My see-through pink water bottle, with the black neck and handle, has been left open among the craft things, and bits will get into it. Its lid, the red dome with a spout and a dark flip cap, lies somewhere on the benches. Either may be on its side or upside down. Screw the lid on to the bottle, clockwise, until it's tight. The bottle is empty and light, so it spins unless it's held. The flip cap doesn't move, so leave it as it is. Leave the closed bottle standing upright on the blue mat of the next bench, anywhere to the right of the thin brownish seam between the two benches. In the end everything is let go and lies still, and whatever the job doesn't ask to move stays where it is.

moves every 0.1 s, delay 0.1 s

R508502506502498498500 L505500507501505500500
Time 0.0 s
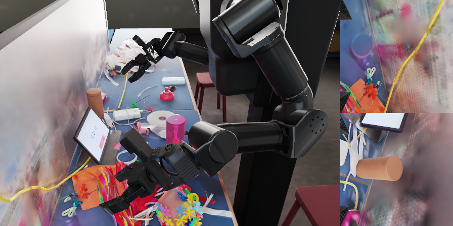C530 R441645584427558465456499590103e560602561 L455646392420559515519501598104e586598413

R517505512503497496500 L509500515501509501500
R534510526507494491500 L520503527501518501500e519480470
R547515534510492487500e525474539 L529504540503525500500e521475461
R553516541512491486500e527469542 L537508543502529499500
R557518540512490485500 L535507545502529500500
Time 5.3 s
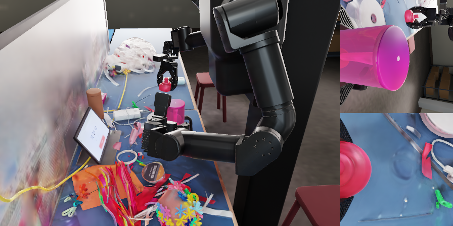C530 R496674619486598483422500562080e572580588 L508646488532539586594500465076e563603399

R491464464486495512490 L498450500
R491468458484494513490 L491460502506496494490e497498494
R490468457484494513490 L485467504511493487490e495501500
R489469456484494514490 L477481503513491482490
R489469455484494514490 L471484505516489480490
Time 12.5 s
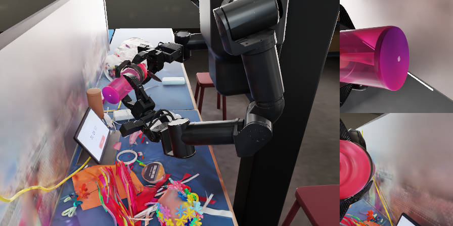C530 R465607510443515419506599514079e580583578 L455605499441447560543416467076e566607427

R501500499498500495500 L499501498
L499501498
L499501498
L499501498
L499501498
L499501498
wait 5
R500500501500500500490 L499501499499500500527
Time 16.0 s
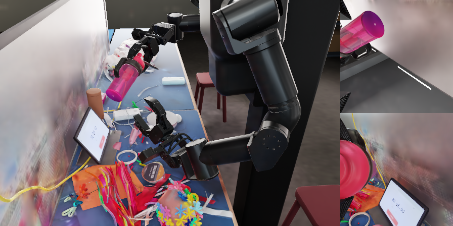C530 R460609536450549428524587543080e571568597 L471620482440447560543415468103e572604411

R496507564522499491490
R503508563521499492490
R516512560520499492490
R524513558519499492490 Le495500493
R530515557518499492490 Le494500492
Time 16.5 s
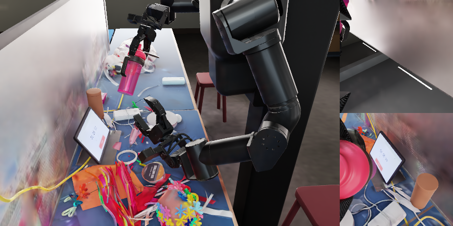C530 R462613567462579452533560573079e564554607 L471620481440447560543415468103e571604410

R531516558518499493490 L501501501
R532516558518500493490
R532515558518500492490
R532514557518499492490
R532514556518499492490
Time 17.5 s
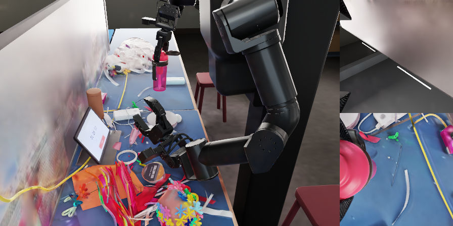C530 R488634616484599504537503593079e570548606 L471620481440447560543416468103e570604407

R502542498502500499490
R501531498e495504501
R501521497e495500502
R502513500
R504510500
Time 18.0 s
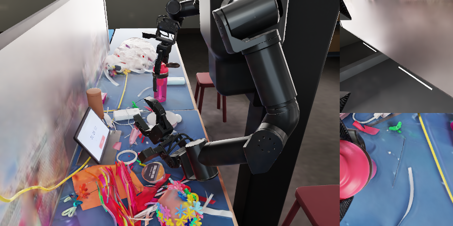C530 R488649616484599506537500593079e568551606 L471620482440447560543415468103e569604407

R502505501
R501502501
hold
hold
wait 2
R500501501500500500524
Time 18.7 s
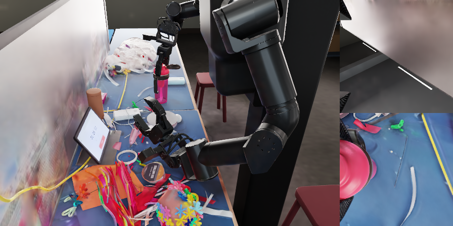C530 R489651616485599506537500593079e568551606 L471620482440447560543415468103e569604407

R500501501500500500524
R500501501500500499521
R501500500500500499510
hold
hold
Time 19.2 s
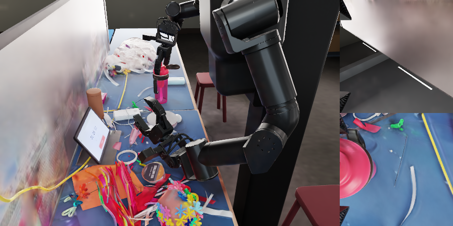C530 R489651616485599506537500593104e568551606 L471620482440447560543415468103e569604407

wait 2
R501495500
R501489499
R503478499
R505469499
R506461500
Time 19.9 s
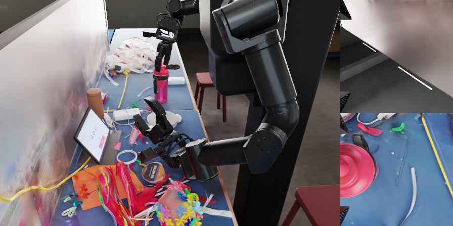C530 R490645615486599505537500593104e569550606 L471620482440447560543415468103e569604407

R507457500
R505467502
R503478503
R502490501
R501497501e502492500
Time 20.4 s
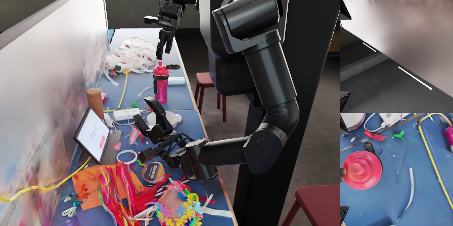C530 R492629614485599505537500593104e573545605 L471620482440447560543415468103e569604407

Re502494500
hold
hold
hold
hold
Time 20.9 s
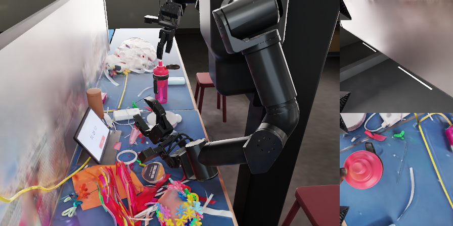C530 R492629614486599506537500593104e573544605 L471620482440447560543415468103e569604407

hold
hold
hold
hold
hold
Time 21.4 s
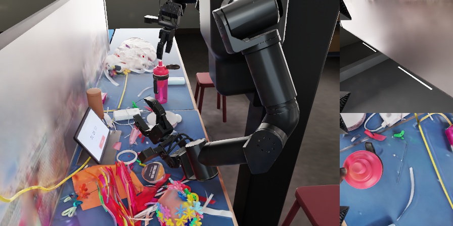C530 R492629614486599506537500593104e573544605 L471620482440447560543415468103e569604407

hold
hold
hold
hold
hold
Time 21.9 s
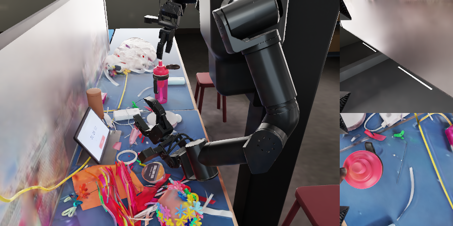C530 R492629614486599506537500593104e573544605 L471620482440447560543415468103e569604407

done
